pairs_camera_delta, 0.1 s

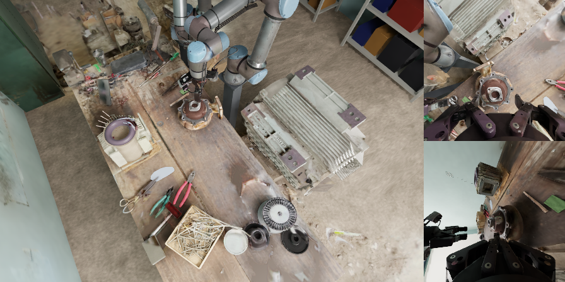R -79 -381 1429, -6 100 -1, 2 1 100, 0. L -61 -239 1294, 0 41 91, -14 90 -41, 87. Camera 1314, 1 -45 -89

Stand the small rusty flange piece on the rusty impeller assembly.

R: position x=+0 y=+0 z=+0 grip=+40 | L: position x=+0 y=+0 z=+0 grip=-1
